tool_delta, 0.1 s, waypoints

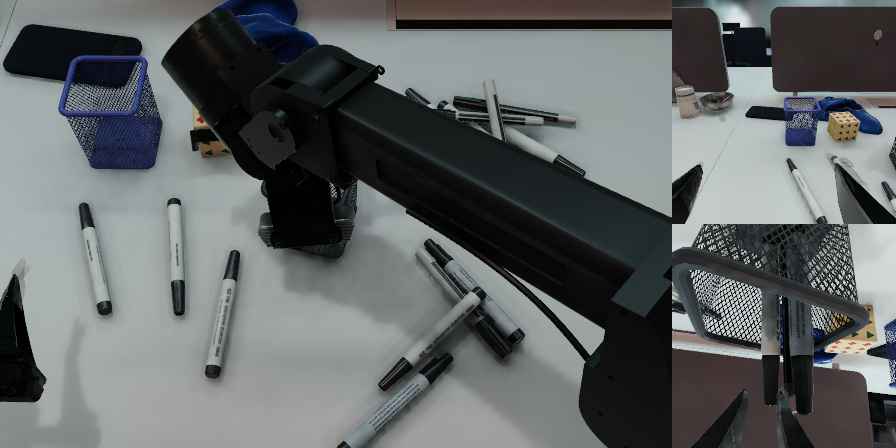R -40 548 459, 7 72 69, -99 10 -1, 22. L -303 527 275, 4 1 100, 100 -1 -4, 88. Camera 687, -2 85 53, 100 2 0

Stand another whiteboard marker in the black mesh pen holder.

R486498477499500500499 L500500500
